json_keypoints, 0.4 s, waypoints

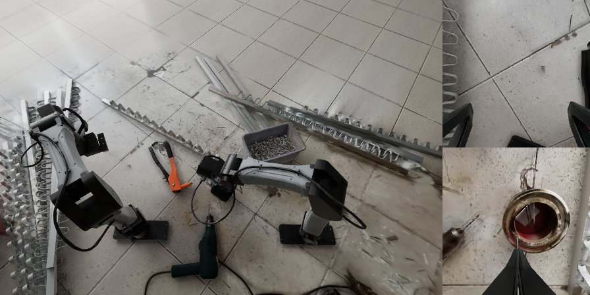R 135 4 89, 10 10 -99, 85 -52 3, 1. L 225 480 193, 21 10 -97, 43 -90 0, 98. Camera -154 0 911, 50 2 -87, 3 -100 0
{"right": {"points": [122.5, -8.3, 208.1, 126.0, 9.3, 89.0, 143.5, -1.5, 89.7]}, "left": {"points": [199.4, 467.3, 309.1, 250.3, 426.8, 192.4, 199.6, 532.8, 192.7]}}

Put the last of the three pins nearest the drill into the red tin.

{"right": {"points": [145.1, -3.9, 211.1, 145.4, 17.3, 92.6, 163.4, 8.6, 92.8]}, "left": {"points": [199.4, 467.5, 309.0, 250.3, 426.5, 192.3, 199.5, 533.2, 192.4]}}
